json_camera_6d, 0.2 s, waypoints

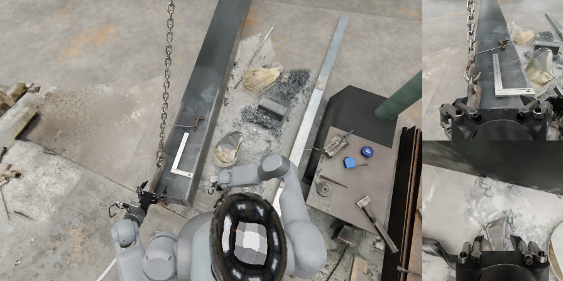R 40 281 1538, -15 26 95, 6 -96 27, 50. L -261 210 1162, 23 -48 85, 96 25 -12, 97. Camera 1546, -2 -41 -91
{"right": {"position": [0.040, 0.281, 1.538], "rotation": [-0.987, -0.099, -0.124, 0.063, -0.961, 0.270], "gripper": 0.050}, "left": {"position": [-0.261, 0.210, 1.162], "rotation": [0.155, -0.841, -0.519, 0.961, 0.250, -0.117], "gripper": 0.097}}

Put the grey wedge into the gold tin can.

{"right": {"position": [0.040, 0.281, 1.538], "rotation": [-0.987, -0.099, -0.122, 0.063, -0.961, 0.270], "gripper": 0.045}, "left": {"position": [-0.261, 0.210, 1.162], "rotation": [0.155, -0.841, -0.519, 0.961, 0.250, -0.117], "gripper": 0.097}}
